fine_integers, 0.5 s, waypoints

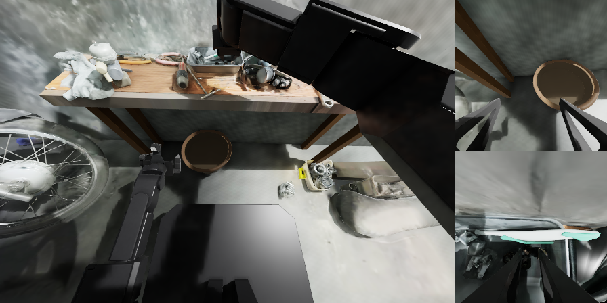R 751 18 33, 52 6 -85, 9 -100 -1, 29. L 477 280 -233, 86 11 -51, 2 -98 -17, 99. Base. Camera 218 21 267, 50 -2 -87, 0 -100 3
75097,1803,3349,-29869,-1292,-8491,2853,47664,28042,-23344,-25930,1056,-14644,9888,0,0,0

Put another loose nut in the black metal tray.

74411,-6862,8933,-29289,-754,-10891,3936,47665,28042,-23344,-25935,1062,-14642,9883,0,6,16
